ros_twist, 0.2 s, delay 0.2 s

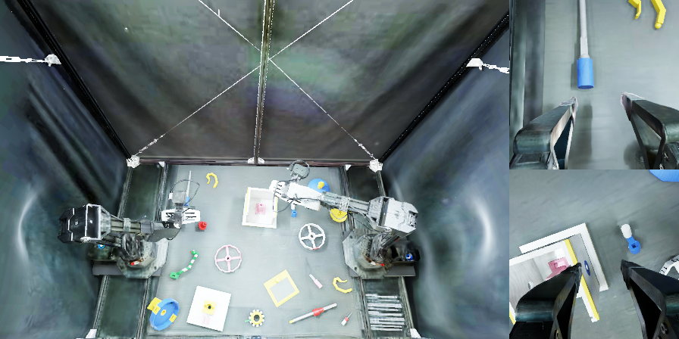R 203 -117 162, 33 -4 -94, -38 -92 -9, 39. L 183 302 61, 67 -2 -74, -1 -100 3, 45. Camera -230 48 1236, 46 -3 -89, 0 -100 3

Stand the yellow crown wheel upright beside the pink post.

right_twist: {linear: {x: 0.012, y: -0.148, z: -0.020}, angular: {x: 0.03, y: 0.04, z: -0.37}}
right_gripper: {position: 0.040}
left_twist: {linear: {x: 0.000, y: 0.000, z: 0.000}, angular: {x: 0.00, y: 0.00, z: 0.00}}
left_gripper: {position: 0.045}
